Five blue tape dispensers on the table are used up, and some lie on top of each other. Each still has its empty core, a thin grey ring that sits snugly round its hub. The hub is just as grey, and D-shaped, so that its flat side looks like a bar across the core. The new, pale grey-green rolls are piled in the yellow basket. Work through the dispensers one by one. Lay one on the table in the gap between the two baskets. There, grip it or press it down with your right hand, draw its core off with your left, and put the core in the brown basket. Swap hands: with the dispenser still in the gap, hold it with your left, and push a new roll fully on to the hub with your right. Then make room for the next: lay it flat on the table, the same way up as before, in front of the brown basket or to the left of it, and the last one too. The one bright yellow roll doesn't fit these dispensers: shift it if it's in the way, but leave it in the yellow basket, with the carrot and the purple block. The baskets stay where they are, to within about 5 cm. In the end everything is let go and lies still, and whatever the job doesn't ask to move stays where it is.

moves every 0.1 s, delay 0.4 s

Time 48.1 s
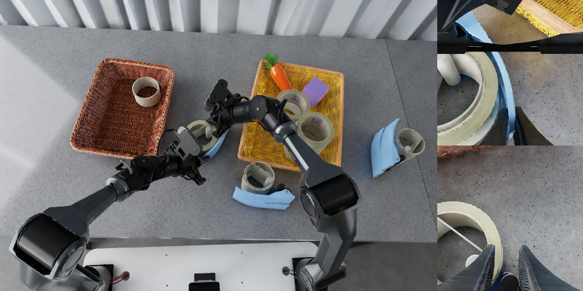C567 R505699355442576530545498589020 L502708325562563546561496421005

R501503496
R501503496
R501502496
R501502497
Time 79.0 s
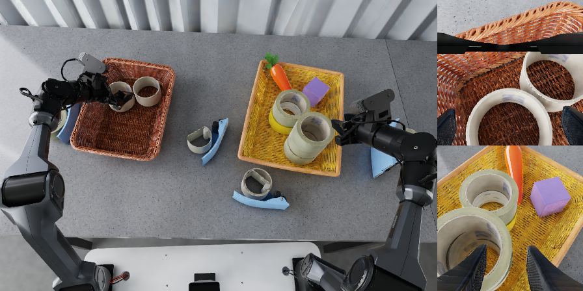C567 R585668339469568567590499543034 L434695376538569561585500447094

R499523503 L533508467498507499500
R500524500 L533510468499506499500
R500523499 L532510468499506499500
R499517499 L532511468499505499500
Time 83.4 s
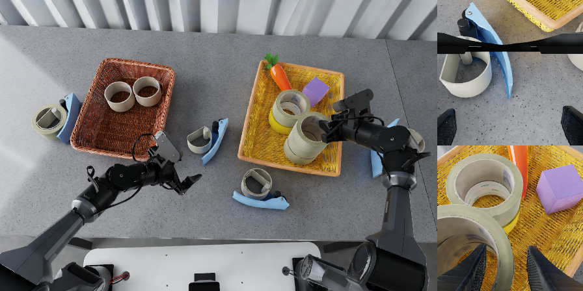C567 R583679344470571564590499543034 L490696316559566547564497423094

R500500500500500500494 L500499500500500500461
R500500500500500500494 L500500500500500500474
R500500500500500500495 L500499500500500500491
hold
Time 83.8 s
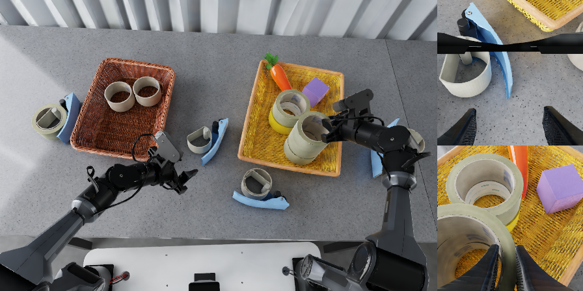C567 R583679344470571564590499543014 L490696316559566546564497423053

hold
hold
L503501501
L506502503
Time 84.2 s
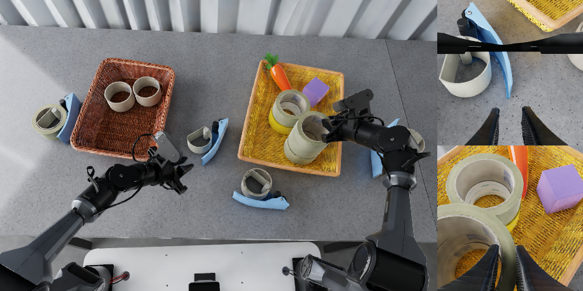C567 R583679344470571564590499543014 L490696316559566546564497423021

R499491502501500501490 L509504506
R499482503503501502490 L511503508501498500500
R490479504503498502490 L512501511502498499500
R481476506503495501490 L512500512502497499500
R469478507503492500490 L512500512502498499500
R461482507502491500490 L512500511502498500500
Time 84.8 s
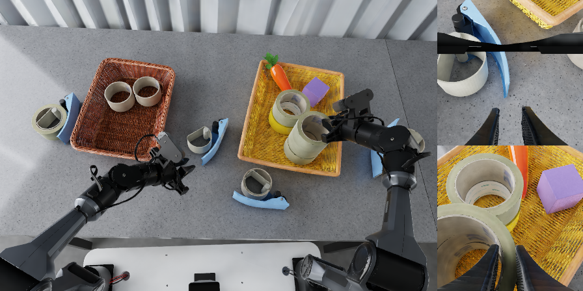C567 R583679344470572563590500544014 L492698316559567545563496423021

R458486507502491500490 L511500511503498500500
R458487508502491500490 L511500511503498499500
R458489509502491500490 L510501510502498499500
R458489510503491501490 L510501510503499499500
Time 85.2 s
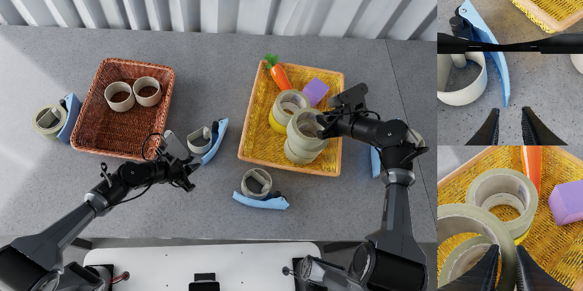C567 R574675345464571561586500551014 L495700318558567546565495424021

R458490510503491501490 L509501509
R459490511504492500490 L509502508503500500500
R459490512504492500490 L508502507
R459490513505492500490 L507502506
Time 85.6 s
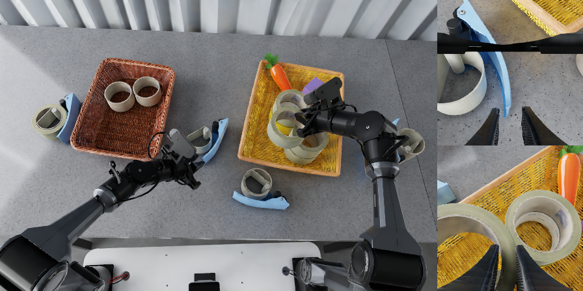C567 R559675346457572554579501561014 L498703320558567547567494426021

R460491514505492501490 L507502506
R460491514505493501490 L507502506503501499500
R460491515506493501490 L507502505503501499500
R459491515506492501490 L507501504503501499500
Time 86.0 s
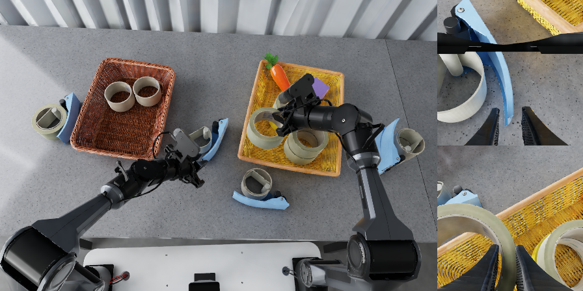C567 R546676346452573548572502569014 L499706322557567547567495426021

R460493515506492501490 L506498501
R461493515506491501490 L505496499
R461494515506491502490 L505495498
R461494516507491502490 L505495498501503499500
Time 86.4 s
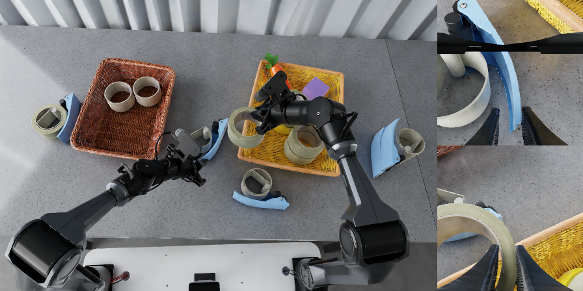C567 R530679349446574541563503578014 L500709324556567549568496427021

R460495515507490502490 L505495497501503499500
R462494514507491503490 L505494497501503499500
R473488511507494503490 L505494497501503499500
R478486508507494504490 L504494498
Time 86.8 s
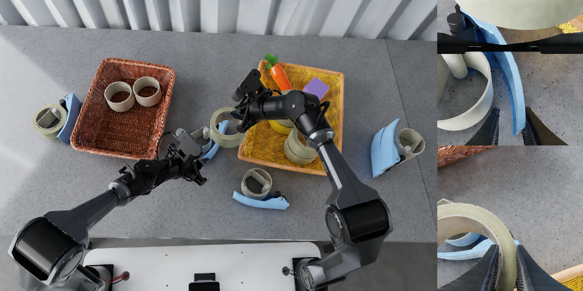C567 R517685352443575533553503584014 L500710325555567550569497428021

R480484507508494504490 L504494498
R480483506508494504490 L502495499
R481482505507495504490 L501496500
R486479505507497504490 L500498500
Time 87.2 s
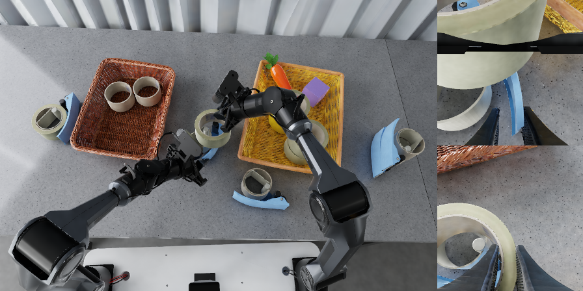C567 R507691354440575527545503589014 L501710325556567549568498426021

R489477502507498504490
R490478500506499504490
R490479499506499504490
R490481498506499503490
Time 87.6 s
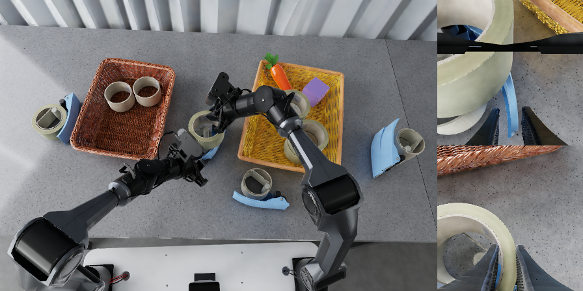C567 R502694354438575524539503592014 L501708324557566549567497426021

R491481498506499503490
R491482498505500503490
R493482498505500503490
R495482499504500503490
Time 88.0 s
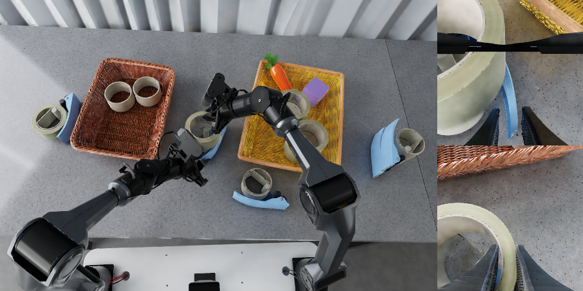C567 R500694354437574524537502593014 L501708324557566549567497426021

R497481500504501503490
R498481500504501503490
R498480500504501503490
R498480500504501503490
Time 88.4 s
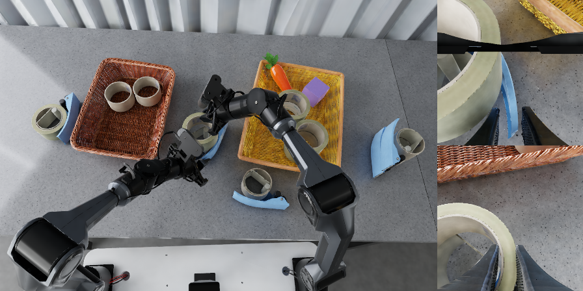C567 R498695353437574524536501593014 L501708324557566549567497426021

R499481501504501503490
R499484501504501503490
R499488501503500502490
R500493501
R500497500
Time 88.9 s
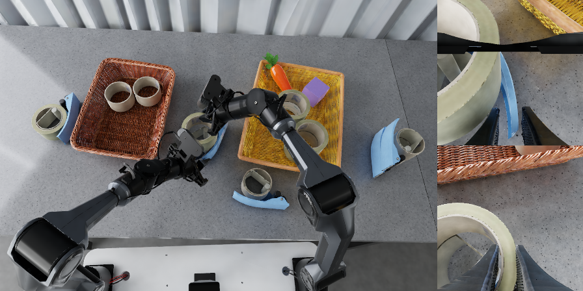C567 R498694353437573524536501593014 L501708324557566549567497426021

hold
hold
hold
hold
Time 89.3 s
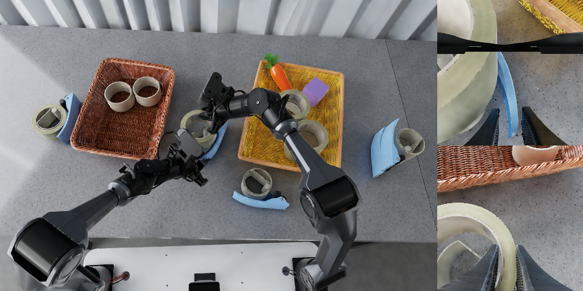C567 R498691353435572526537500593014 L501708324557566549567497426021

L500500500500500500479
L500500500500500500479
L500500500500500500494
hold
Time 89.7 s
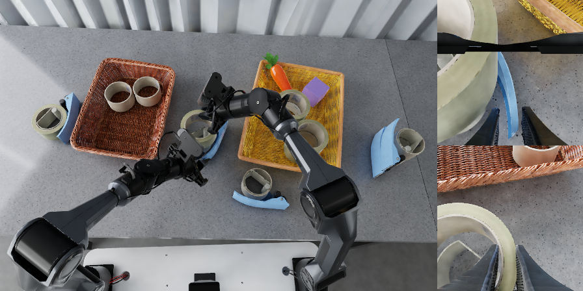C567 R498691353435571526537499593014 L501708324557566549567497426021

hold
hold
hold
hold
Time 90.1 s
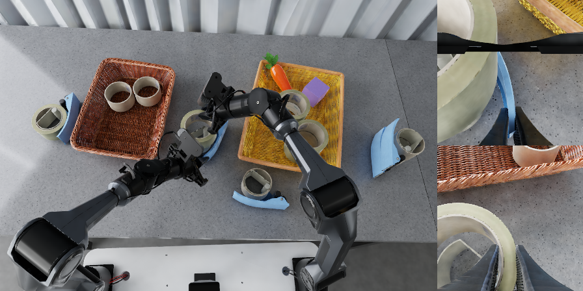C567 R498690353435571526536499593014 L501708324557566549567497426005

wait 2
R500503498
R500505496498500499490
R501508496
R501511497
R501512497
R501513498
R500514499
R500515500
R500517500
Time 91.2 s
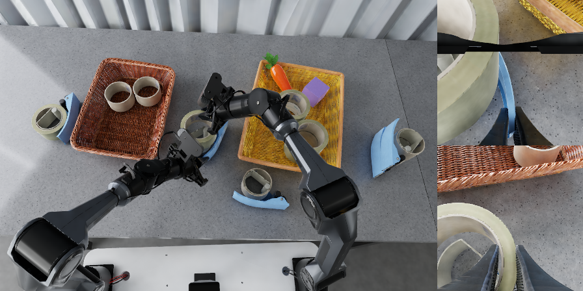C567 R498691352435572526536499593014 L501708324557566549567497426005

R501519501
R501517500
R501517501
R501519502
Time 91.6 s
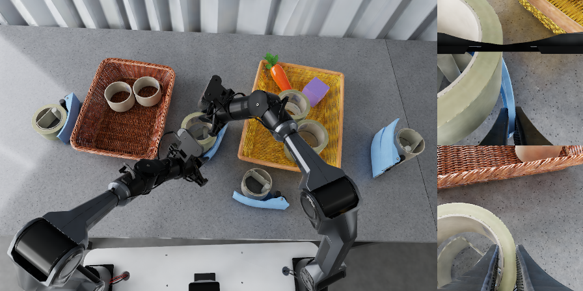C567 R498693352435572526536499593014 L501708324557566549567497426005

R501520503
R501521502
R501521502
R502518501
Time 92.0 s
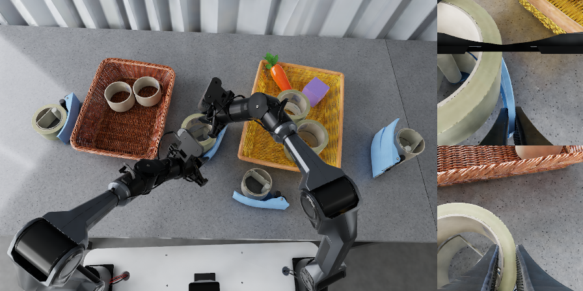C567 R498695352435571526536498593013 L501708324557566549567497426005

R502515500
R501513500
R501512500
R501512500
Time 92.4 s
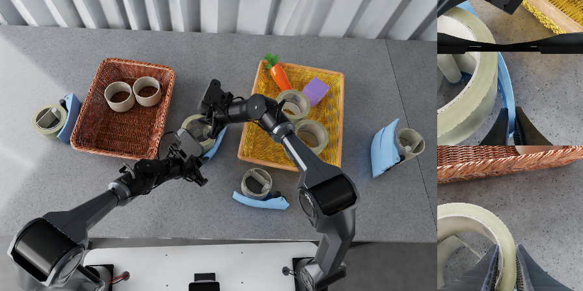C567 R497698353435571526535499593013 L501708324557566549567497426005

R501512500
R501510499
R501506499
R501502499
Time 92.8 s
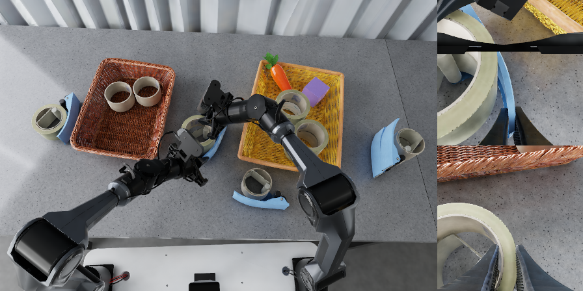C567 R497698353435571526535499593013 L501708324557566549567497426005

hold
hold
R500500499500500500514
R500500499500500500507
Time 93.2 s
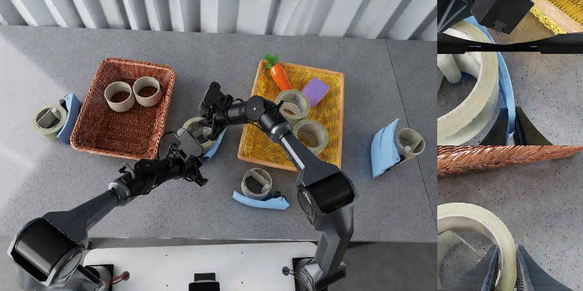C567 R498701353435572525536500593013 L501708324557566549567497426005

hold
hold
hold
hold
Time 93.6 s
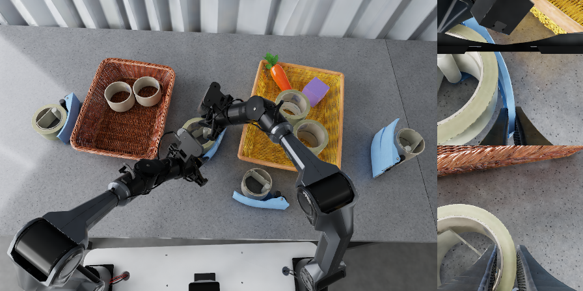C567 R497701353435572525536500593022 L501708324557566549567497426005

hold
R502493502
R502486504
R503491507
R505500509501499500500
R505517507
R503530505
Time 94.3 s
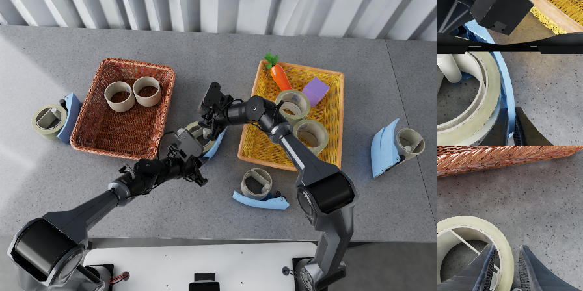C567 R497700353435572525537500593021 L501708324557566549567497426005

R501529503
R501524502
R501514502
R502513500
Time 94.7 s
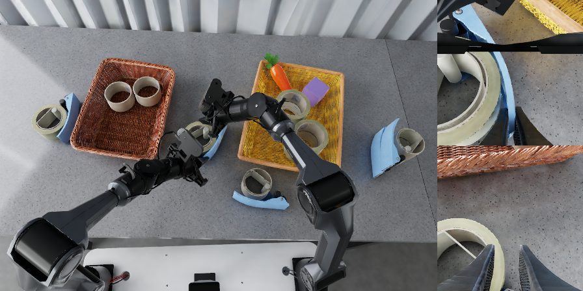C567 R498700355435571526535498594021 L501708324557566549567497426005

R505502499
R507491498497500498500
R514484495497500498500
R521477492
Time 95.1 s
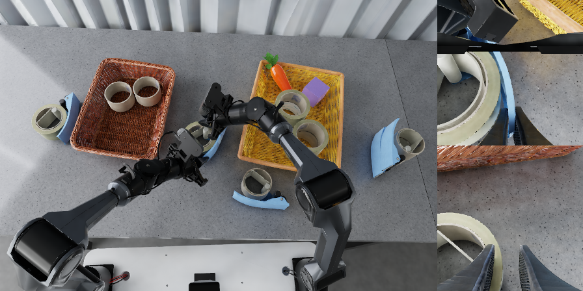C567 R498704356434570527536497593021 L501708324557566549567497426005

R519477493
R516483494
R510494495
R506500496
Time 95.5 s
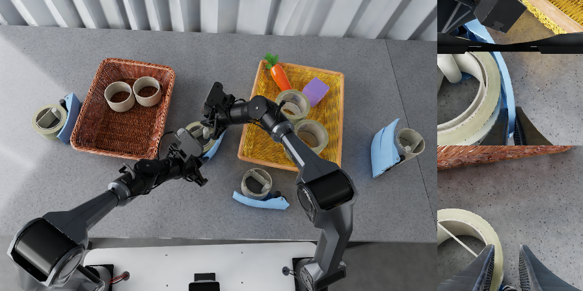C567 R501701355435572526536499593021 L501708324557566549567497426005

R503503497
R503503497
R503503498
R502502498
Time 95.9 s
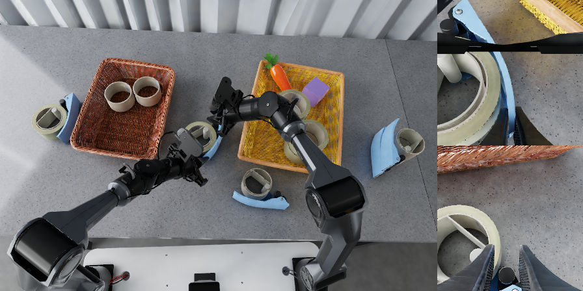C567 R504695354435571527536498593021 L501708324557566549567497426005

R501502499
hold
hold
hold
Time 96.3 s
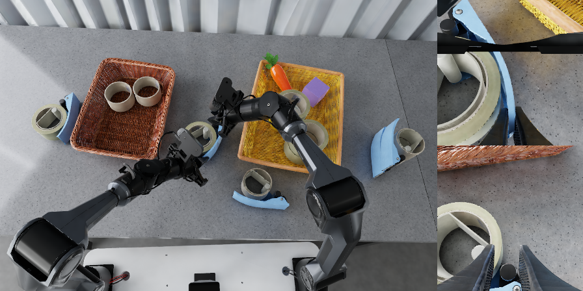C567 R505696353435572526536499593020 L501708324557566549567497426005

R504501494499503499500
R507501489499504498500
R507499487499505498500
R506497491501505498500
R504498493501505498500
R503499495501504498500
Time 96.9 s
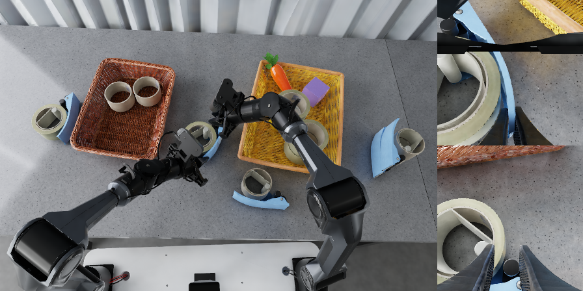C567 R507697351437573525537501593020 L501708324557566549567497426005

R502500495501503499500
R502500495501503499500
R502500495501503498500
R501499498502502499500
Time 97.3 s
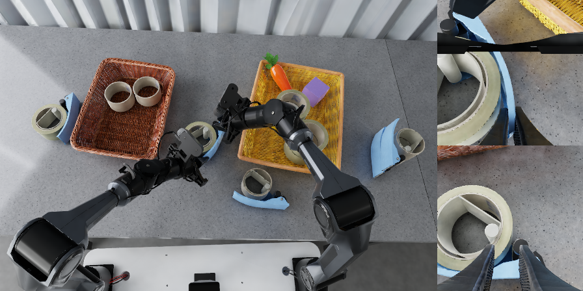C567 R510696348440575528543501591020 L501708324557566549567497426005

hold
R498500503
R498501504
R498501504
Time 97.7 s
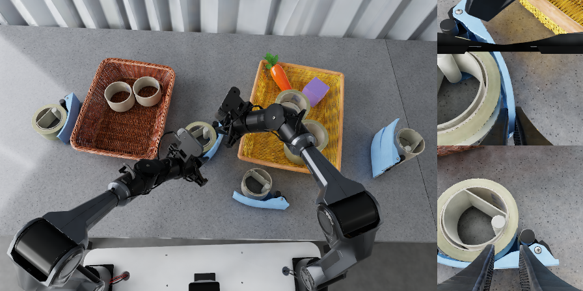C567 R511696345441576529545501589020 L501708324557566549567497426005

R498501503
R498501501
hold
hold
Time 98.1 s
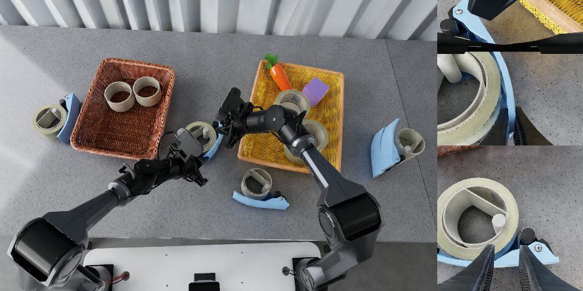C567 R511696345441575530546500589020 L501708324557566549567497426005

hold
hold
R506501487498506498500
R512501474497511496500
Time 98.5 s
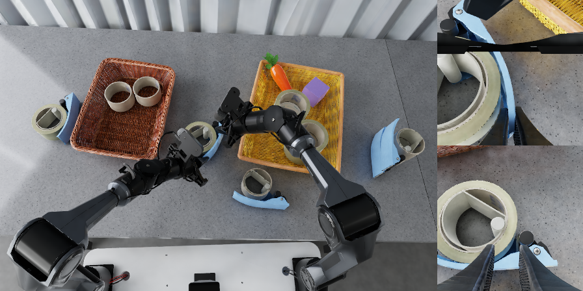C567 R510695346441575531545499589020 L501708324557566549567497426005

R515499465496515496500 L499490504502499500496
R516496464497516497500 L498480508504498500496
R515496464498517497500 L495468515506496497496
R515496464499517497500 L492457521507496495496
R514497465499517497500 L489450524509496494496
R514498466500517498500 L486449525508495493496
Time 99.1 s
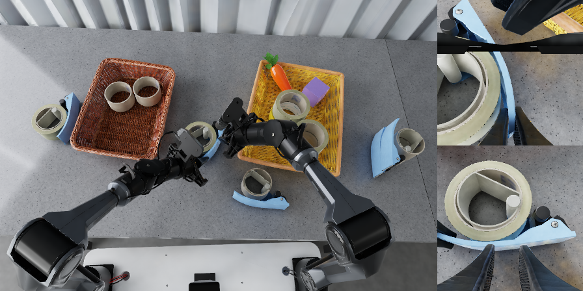C567 R515696335449579534556501583020 L501708324557566549567498426005

R514498467501517498500 L485451525508494493496
R514499468501517498500 L484452525507494494496
R514499469502516499500 L480453526507492495496
R516500468502516498500 L476454527506490495496
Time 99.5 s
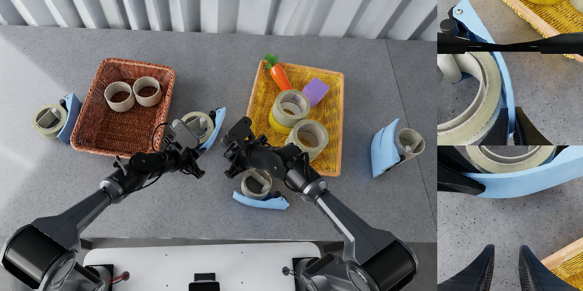C567 R519695322457582539569501572020 L499699329558562553569499427005

R516501469502515498500 L474456528506489495496
R516502473502514497500 L469457530506486495496
R516502476503513497500 L466459531506484496496
R516502478504513496500 L465460532506484497496
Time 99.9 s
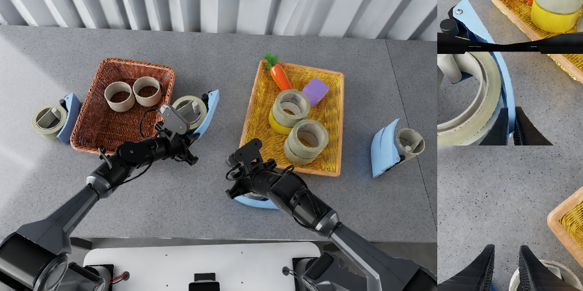C567 R523693309465582546581502558020 L494688335558557558571498430005

R513502491504509495500 L462461533506482497496
R509502503505505494500 L460462533507481497496
R506501510505502494500 L458463533508480497496
R505502511505500494500 L456463534509480497496
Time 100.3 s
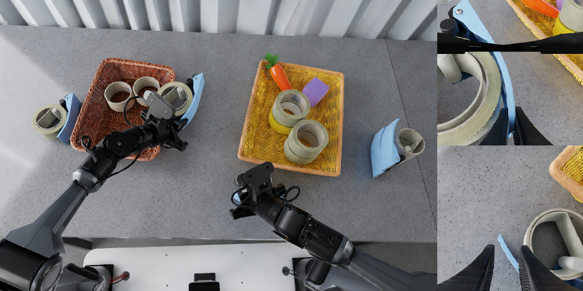C567 R528693294471582550590504544020 L484679342552556565579497439005

R505502511505500493500 L455462535510480497496
R505502512505500493500 L455462535510480497496
R504502510504500494500 L455463536511479497496
R503502508503499495500 L454466537511479497496
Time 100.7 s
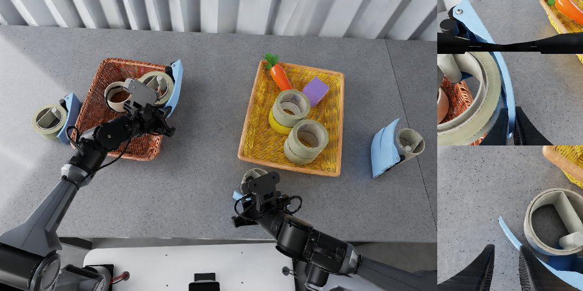C567 R529693292473581551592505539020 L473675348542558570587496451005

R502501505502500497500 L454466537512480497496
R501500503 L454466537513480498496
L454465537514481499496
L455464537515482499496
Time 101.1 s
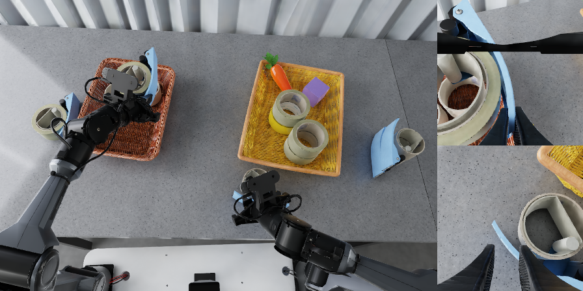C567 R530693294476581554592500540020 L461672354528559576595496468005

L456464537516482499496
L456463537517483499496
L457462536517484499496
L458461537518485500496
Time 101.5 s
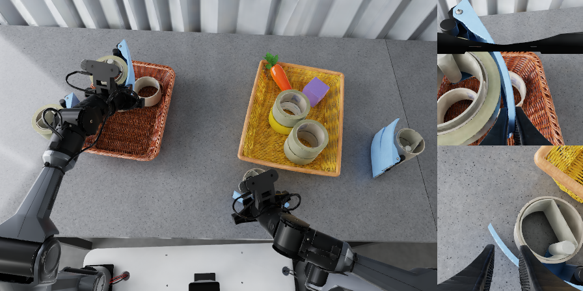C567 R530693295477580555592498540020 L447672361513560579599496486005

L459461537518486501496
L460462536518487502496
L461463535518488502496
L462463535518489503496
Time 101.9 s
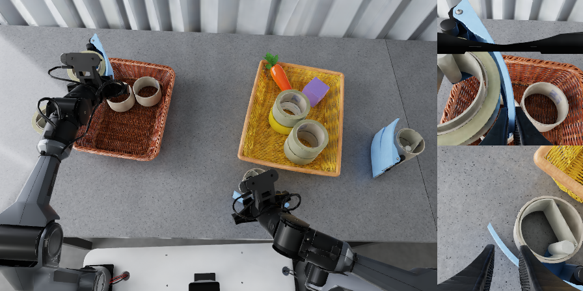C567 R530693295478580555592498540020 L435672367500561580600496503005

L464463535518490503496
L465463535518491504496
L465464534517491504496
L466464534517492505496
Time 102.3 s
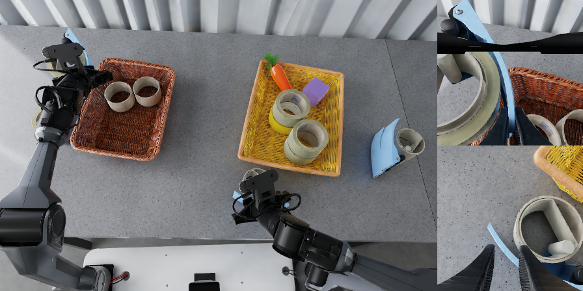C567 R530693295478580555592498540020 L421674375485559579598496521005

L467466533516493505496
L468468533516493506496
L469468532516493506496
L471472530515493506496
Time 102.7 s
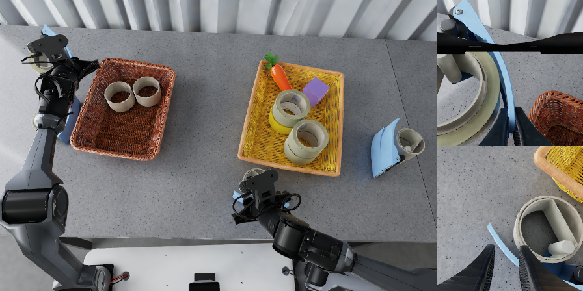C567 R530693295478580555592498540020 L406677384470558576592496538005

L473476529514493506496
L475477527513494506496
L483483521511496506496
L490488516510498505496
